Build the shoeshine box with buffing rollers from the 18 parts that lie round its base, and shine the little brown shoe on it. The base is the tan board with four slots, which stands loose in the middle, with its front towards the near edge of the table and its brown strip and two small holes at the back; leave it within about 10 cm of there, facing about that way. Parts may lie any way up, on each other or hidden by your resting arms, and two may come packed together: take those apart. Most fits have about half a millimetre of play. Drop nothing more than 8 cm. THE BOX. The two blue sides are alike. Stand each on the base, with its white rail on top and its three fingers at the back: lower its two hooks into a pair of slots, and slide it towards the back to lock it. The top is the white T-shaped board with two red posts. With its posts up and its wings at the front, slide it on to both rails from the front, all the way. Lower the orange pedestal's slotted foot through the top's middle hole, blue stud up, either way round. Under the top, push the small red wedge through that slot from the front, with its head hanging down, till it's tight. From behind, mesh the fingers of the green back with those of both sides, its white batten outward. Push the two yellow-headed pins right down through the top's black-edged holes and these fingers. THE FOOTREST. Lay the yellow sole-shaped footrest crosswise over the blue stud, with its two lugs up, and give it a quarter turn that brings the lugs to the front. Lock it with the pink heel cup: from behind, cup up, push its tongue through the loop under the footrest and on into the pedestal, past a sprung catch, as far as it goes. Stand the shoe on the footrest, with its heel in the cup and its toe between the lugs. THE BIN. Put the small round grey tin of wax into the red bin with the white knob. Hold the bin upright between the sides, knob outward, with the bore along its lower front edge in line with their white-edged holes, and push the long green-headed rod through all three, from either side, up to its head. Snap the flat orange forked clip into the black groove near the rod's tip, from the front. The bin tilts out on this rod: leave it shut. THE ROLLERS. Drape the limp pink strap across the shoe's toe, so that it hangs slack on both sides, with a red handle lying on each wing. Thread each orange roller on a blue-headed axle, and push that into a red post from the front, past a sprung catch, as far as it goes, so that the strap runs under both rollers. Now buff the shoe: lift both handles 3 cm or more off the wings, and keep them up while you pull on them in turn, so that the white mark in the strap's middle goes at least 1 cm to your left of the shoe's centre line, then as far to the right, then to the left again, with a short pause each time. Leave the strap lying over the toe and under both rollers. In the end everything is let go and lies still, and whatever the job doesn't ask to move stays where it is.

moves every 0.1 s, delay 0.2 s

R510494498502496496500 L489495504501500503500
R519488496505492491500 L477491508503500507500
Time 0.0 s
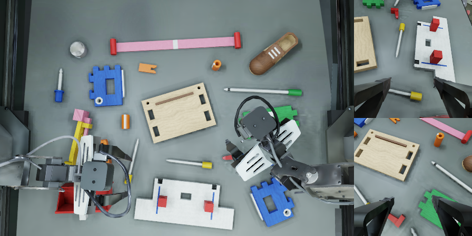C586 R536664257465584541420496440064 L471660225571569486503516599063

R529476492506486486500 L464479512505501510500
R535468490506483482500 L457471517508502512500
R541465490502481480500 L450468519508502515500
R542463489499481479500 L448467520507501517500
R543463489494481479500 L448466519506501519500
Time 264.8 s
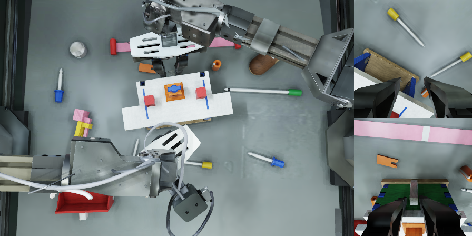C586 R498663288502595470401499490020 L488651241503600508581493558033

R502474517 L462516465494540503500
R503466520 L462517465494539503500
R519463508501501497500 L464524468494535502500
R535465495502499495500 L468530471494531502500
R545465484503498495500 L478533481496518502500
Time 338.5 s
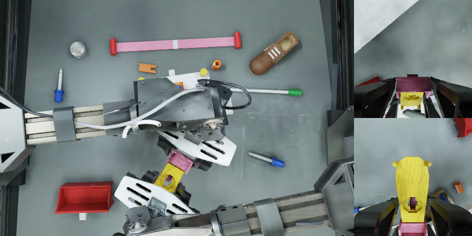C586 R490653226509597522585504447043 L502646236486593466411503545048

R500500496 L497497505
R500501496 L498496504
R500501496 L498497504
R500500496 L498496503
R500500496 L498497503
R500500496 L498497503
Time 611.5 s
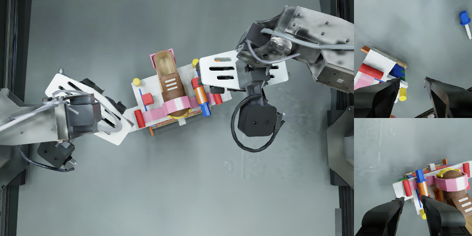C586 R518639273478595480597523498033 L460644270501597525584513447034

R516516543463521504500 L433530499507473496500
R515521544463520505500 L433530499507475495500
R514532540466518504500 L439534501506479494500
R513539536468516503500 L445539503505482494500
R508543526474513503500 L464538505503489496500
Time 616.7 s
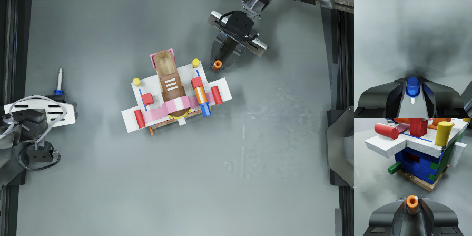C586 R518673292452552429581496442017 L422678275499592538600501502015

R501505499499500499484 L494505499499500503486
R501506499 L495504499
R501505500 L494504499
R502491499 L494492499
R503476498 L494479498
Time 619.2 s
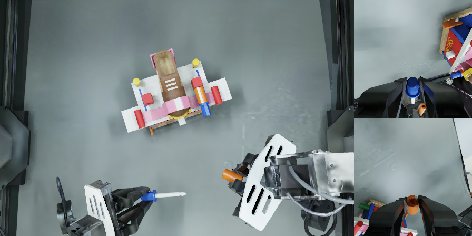C586 R526638221472595483548529583017 L487642219561571534514533407015

R484511467513477508490 L516499486505505499490
R477511481508486505490 L507500494503503499490
R480509495504494502490 L503498498501501499490
R487507499503497501490 L501497499
R493504500502499500490 L501498500
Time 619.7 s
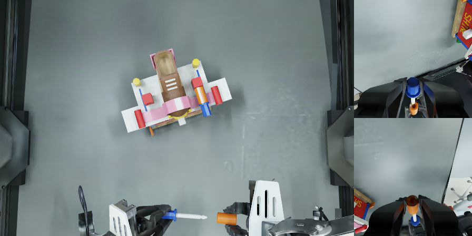C586 R524641205465593488512517598017 L496642212565568534506539408015

R495502500 L501498499
R495502500 L501498499
R496503500 L501498498
R496504500 L501498499
R495504500 L501498499
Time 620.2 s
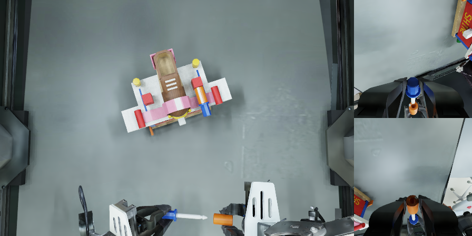C586 R523641205465593489511516598017 L496642212565568534506539408015

R495503500 L501498499
R495503500 L501498499
R495503500 L501498499
R495503500
R495504500 L501498499
R496504500 L501498499
R497503500
R498502499
R498502499
R498502499
R498503499
R498502500
R498503500
R498503500
R498502499
R498503500
R498502499
R499503500
R498501499
R498502499
R498502500
R496502500499499501490
R494502500
R493502501
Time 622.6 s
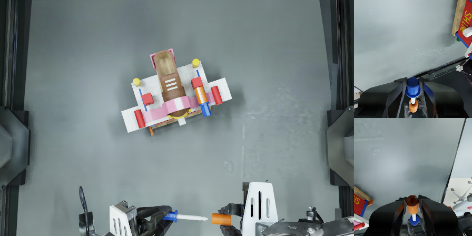C586 R522641205465593489510515598017 L496642211565568534506539408015

R493503502501500501490
R492503502
R492503502
R492503502
R492502502
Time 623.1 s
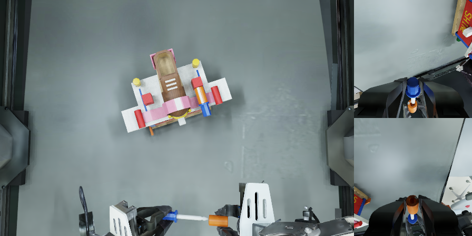C586 R520641205464592488509516598017 L496642211565568534506539408015

R491503503
R490503503
R490503502
R492502501
R493502502
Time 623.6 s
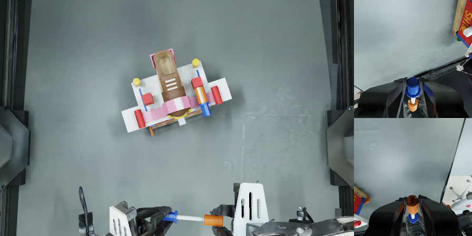C586 R518642205464592489510516598017 L496642211565568533506539408015

R492502502
R490502502
R492502502
R492502502
R492502502
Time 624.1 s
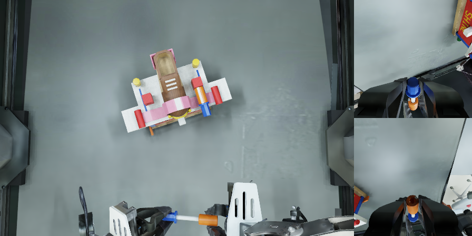C586 R516642205464592489510516598017 L496642211565568533506539408015

R491503502
R492502501
R492502502
R491502502
R491502502
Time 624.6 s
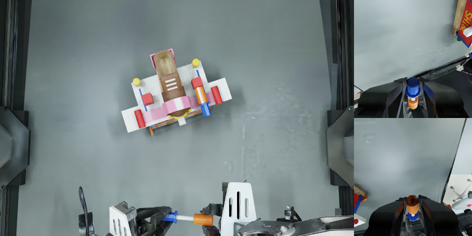C586 R513642205464592489510516598017 L496642211565568533506539408015

R492502502
R492501502
R491502502
R490502502
R492501502
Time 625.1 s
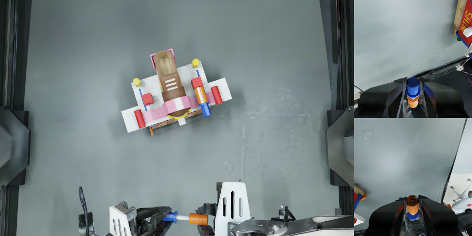C586 R511643205464592489510516598017 L496642211565568533506539408015

R493502502
R492502503
R491502502
R492501502
R492501502
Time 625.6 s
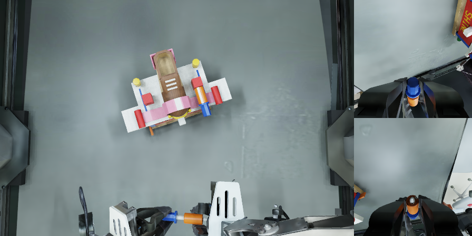C586 R509643205464592489510516598017 L496642211565568533506539408015

R491502502
R491502502
R493501502
R495501502
R497501502
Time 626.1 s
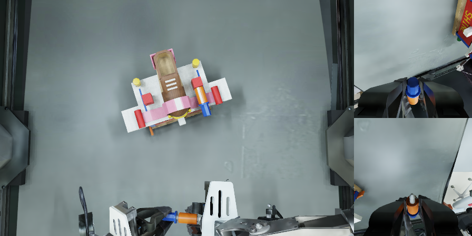C586 R506644205464592489510516598017 L496642211565568533506539408015

R497500502
R497500502
R497500502
R497500502
R497500503
R497500502
R497500502
R497500502
R497500502
R498501501
R497500502
R498501502
R498500502
R498501502
R498500502
R498500502
R498501502
R498501502
R498500502
R498501502
R498500502
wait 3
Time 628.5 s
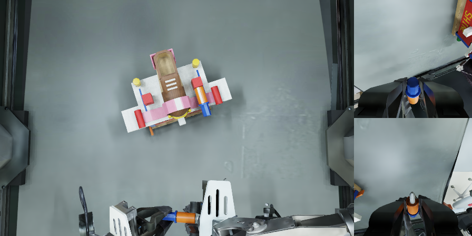C586 R505644205464592489509516598017 L496642211565568533506539408015

R501501500 L499503500499499501490
R500502500 L499505500
L499505500
L499504500
R501500500500500499514 L499502499
R501500499500500500513 L500500499
R501500500500500500510
hold
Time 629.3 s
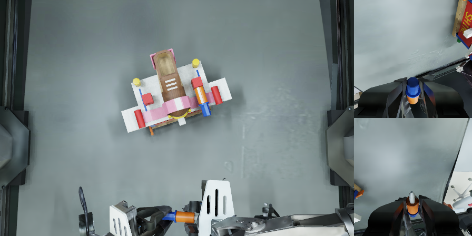C586 R505644205464592489509516598023 L496642211565568533507539408015

R505488501
R509476501 L501498500
R513461505
R517454507499501501500
R519467526495514498500 L501498499
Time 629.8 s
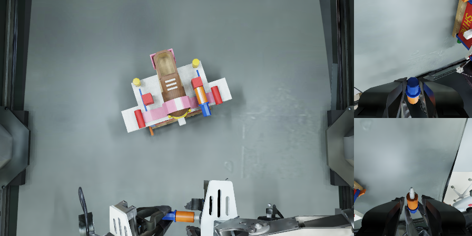C586 R506640206464593489510515598028 L496643211564569534506539408015

R521483544491527495500
R520495556487537493500 L499501503497495497490
R520501559486540493500 L497503506494488495490
R518503557486540493500 L497503515490477490490
R516505556485540493500 L497503521487470487490
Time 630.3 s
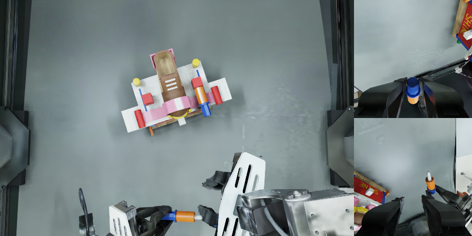C586 R512629221464593490541525587028 L496642212565568534511536407015

R509507555485541494472 L496502523485466485490
R504509556485541494472 L496502524484464485490
R499512557485541493485 L496501525483463484490
R496515557484541493500 L496502525483463484490
R491515557484539494500 L496502524483463484490
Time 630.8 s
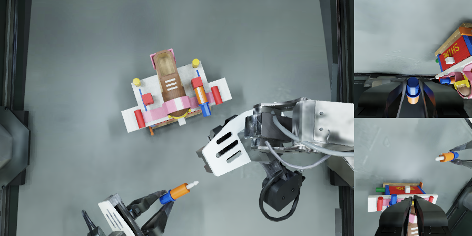C586 R512630247466594492586535538000 L494644221558565550560508420015

R489516556485538495500 L496502524483463484490
R490517543488529496500 L496502523483463484490
R491518531491521498500 L497501523482462484490
R496523515494512498500 L496501523482462484490
R499526505496506499500 L496501524482462484490
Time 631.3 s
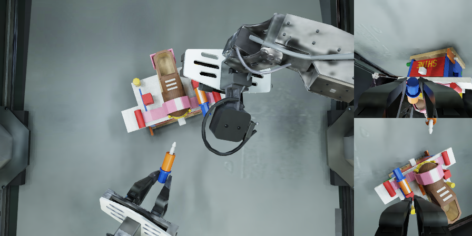C586 R507636273468594491594530481000 L491645231541568561591473468015

R501519499498503499500 L497505525484467485490
R503512497 L498507527486471487490
R502503496499500499500 L498511526491482492490
R501499496 L498515525496490496490
R501499496 L498512515499496499490
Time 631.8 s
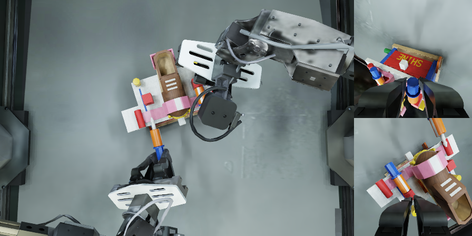C586 R505642276468594491592529473000 L490648242525575561585453523015

R501499497 L497507507
R500499497 L497501500
R500499497 L498498499500500499490
R500499497 L498498498
R500500497 L499499499
R500499498 L498499499
R500500498 L498498499
R500500498 L498499499
R500500498 L498499499
R500500497 L498499498
R501500497 L498499499
R500500497 L498499499
R500500497 L498499499
R500499497 L499498498
R500500497
L499498498
R500500497 L499498499
R501501498 L499498499
R500500497 L499499498
R499500498 L499498498
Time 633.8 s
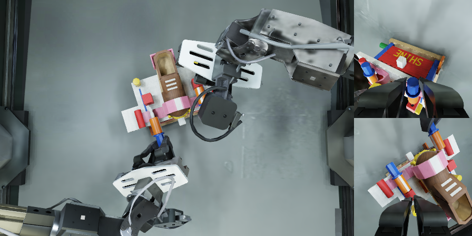C586 R506642276469594491592528473000 L490651247523576561583452529015

R500499498 L499498498
R500500498 L500498499
R500499498 L500498498
L500497499
L500497498
R499500498 L500498498
R499500498 L500498499
L500498499
R502508500 L500497502
R506518501 L499497504
R510522500499500496500 L499497506
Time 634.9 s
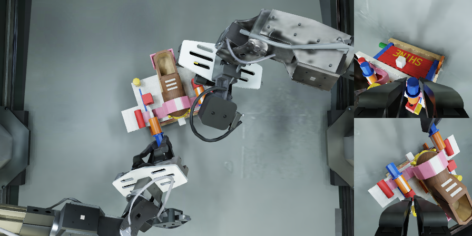C586 R506642276468594491592528473000 L489651248523576561583452529015

R514524498498500493500 L498498506500501499490
R516524497497499491500 L498498507
R519528496496499490500 L499498507
R523533495496499488500 L499498507
R525539492495499486500 L499498507
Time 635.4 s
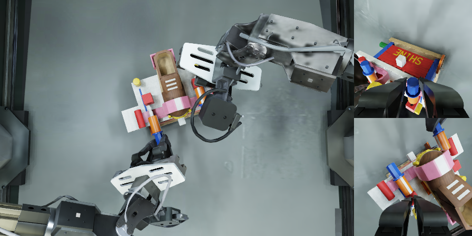C586 R506645276469594490592528473000 L489651249525576561582451528015

R525537493495499486500 L498498507
R524537492495499487500 L498498507
R524537493495499487500 L499498506
R523537492496499487500 L499498506
R523536493496499487500 L500500504
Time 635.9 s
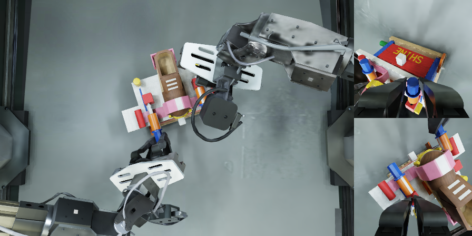C586 R507645276469595490592527473000 L489651250525576560582451528015

R524537493496499487500 L500500501
R524537494496499487500
R524537494496499487500 L500500502
R524537494496499487500 L500500502
R524536494496499487500 L500500502
R523537493496499487500 L501500502
R523537493496499487500
R524537494496499487500
R524537493496499487500 L500499502
R523536493496499487500
R524537494496499487500
R523536494496499487500 L500501502
R524537494496499487500
R520538490496499487500 L499499507500499501490
R518539487496498488500 L497499511
R515540483496497489500 L497499512
R513541481496497489500 L496499511
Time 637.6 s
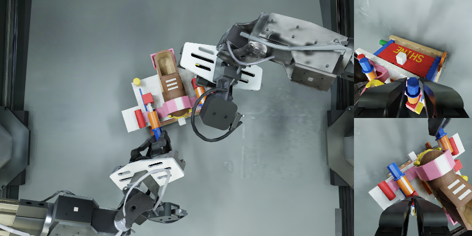C586 R507645276469595490592527472000 L489651251524576561583451528015

R513541481496496489500 L496498509
R514541481496496489500 L496499509
R514541476495495488500 L494499517502497501490
R515542470495494487500 L491498524503495502490
R515543466494493486500 L490498526503493502490
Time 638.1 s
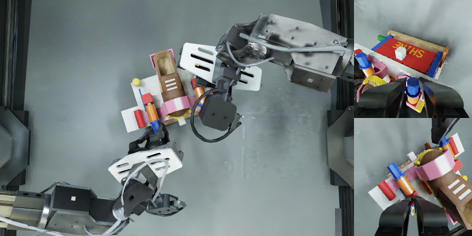C586 R506645276469594491592528472000 L487651255523576561582451529015

R516543462494492486500 L487498534503491502490
R516543456493490485500 L483498541504489503490
R517543452493490485500 L480497549504487504490
R517544453493490485500 L481497547504487504490
R517543454493490485500 L484498543504488503490
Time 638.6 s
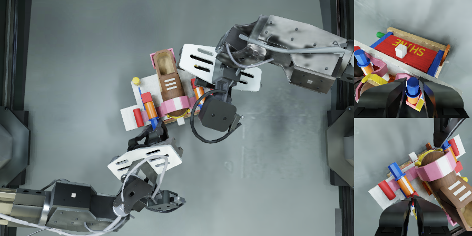C586 R506645275469595491592528473000 L486650256522576562583452529015

R518543455492491485500 L486497542503489502490
R517544455492491485500 L487498540503489502490
R517543455492491485500 L487498540503490501490
R517543455492491485500 L487497540503489501490
R517542467493494486500 L496497524502494499490
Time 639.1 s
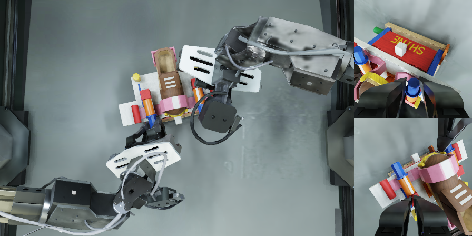C586 R506645275469595491592528474000 L486650257520576562583453530015

R516542478494496488500 L503496509500498497490
R517538492496499489500 L507496498499501496490
R518534504497502491500 L510497487498504495490
R517533504496502491500 L508499490499503497490
R514530503497502492500 L506500491499503498490
R514530501497501492500 L505499493500503498490
R514530502498501492500 L506499493499503498490
R514530501498500492500 L506499493499503498490
R514530501498500492500 L505499493500503498490
R514531501498501492500 L505500492500503498490
R514530501498501492500 L506500493500503498490
R514530501498501492500 L505500493499503498490
R514531502498501492500 L506499493499503498490
R514530501498500492500 L506499493499503498490
R514531501498500491500 L506499493499503498490
R509517499498500495500 L500501499500500500490
R504503498499500499500 L494502505501497501490
R504504499 L494501504
R505507499 L495501503
R504507499 L496501503501498501514
R504508499 L496502503501498501510
R504508499 L496501503500498500507
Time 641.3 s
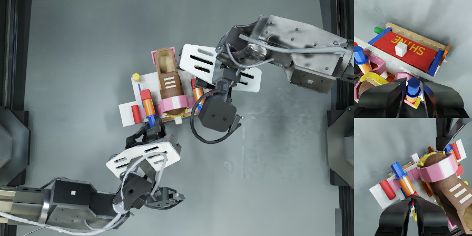C586 R506645275469594490592528472000 L486650257520576562583453530016

R504507499 L498501501
R504494499 L497492492
R505480499500500498500 L495483484
R510470500498507499500 L493472474
R513463500497514500500 L493466468
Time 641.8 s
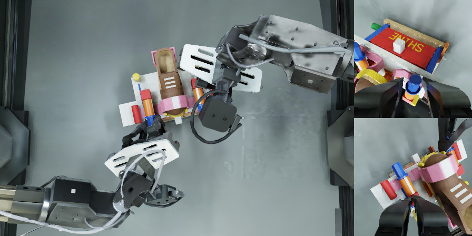C586 R507644275471595489593525472000 L483649258517575564582454533024

R520474497493525500500 L492471476491495493500
R525487495491532499500 L491479487483487488500
R525499495489536498500 L489489501477478485534
R521502495488536499500 L489497508474474484534
R516504495488536499540 L489500510473472484521
